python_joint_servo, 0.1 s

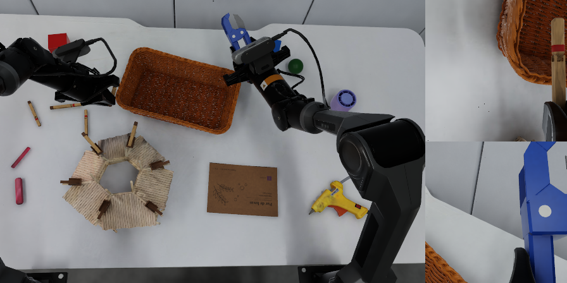R joints 15 120 -61 -4 -39 -14, 530 -130 170, 90 34 -28, 40 -89 21, 44. L joints -3 117 -78 -39 50 22, 412 180 123, 13 -48 -87, -1 -87 48, 6. Camera 3 7 862, 38 -8 -92, -2 -100 7
right.servo_j([0.264, 2.096, -1.065, -0.075, -0.678, -0.239])
right.gripper.move(0.044)
left.servo_j([-0.050, 2.034, -1.365, -0.676, 0.875, 0.383])
left.gripper.move(0.006)

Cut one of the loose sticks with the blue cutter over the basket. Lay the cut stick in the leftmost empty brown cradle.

right.servo_j([0.224, 2.119, -1.108, -0.410, -0.750, -0.105])
right.gripper.move(0.042)
left.servo_j([-0.118, 2.006, -1.438, -0.706, 0.913, 0.088])
left.gripper.move(0.000)
